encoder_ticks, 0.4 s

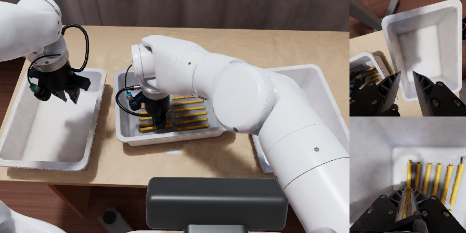R joints -3 -109 -56 -35 65 27 62, 443 81 29, -11 -1 -99, 98 18 -11, 7. L joints -41 -53 71 -89 46 -55 -2, 442 296 167, 0 -2 -100, 26 97 -1, 26. Camera -10 32 835, 51 1 -86, 1 -100 0
2014,808,1415,1649,2792,2353,2753,7,1587,1450,2856,1039,2566,1427,2022,26

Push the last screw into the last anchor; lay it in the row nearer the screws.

1978,816,1467,1672,2717,2362,2767,19,1587,1450,2856,1039,2566,1427,2022,27
